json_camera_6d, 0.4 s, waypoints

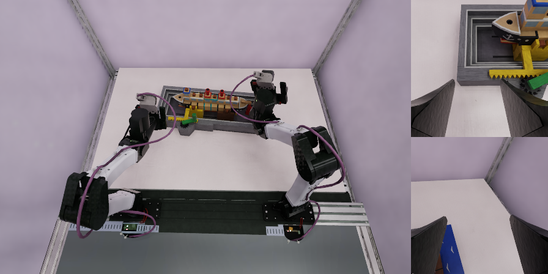R 295 -210 931, 48 -79 39, 81 23 -55, 85. L -207 -96 952, 12 -67 73, 99 10 -8, 62. Camera 935, -2 -48 -88
{"right": {"position": [0.295, -0.210, 0.931], "rotation": [-0.344, -0.576, -0.741, 0.805, 0.225, -0.549], "gripper": 0.085}, "left": {"position": [-0.207, -0.096, 0.952], "rotation": [0.021, -0.738, -0.674, 0.992, 0.097, -0.075], "gripper": 0.062}}

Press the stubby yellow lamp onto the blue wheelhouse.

{"right": {"position": [0.295, -0.210, 0.931], "rotation": [-0.345, -0.577, -0.741, 0.805, 0.225, -0.550], "gripper": 0.086}, "left": {"position": [-0.341, 0.014, 0.956], "rotation": [0.110, -0.887, -0.449, 0.978, 0.177, -0.110], "gripper": 0.061}}
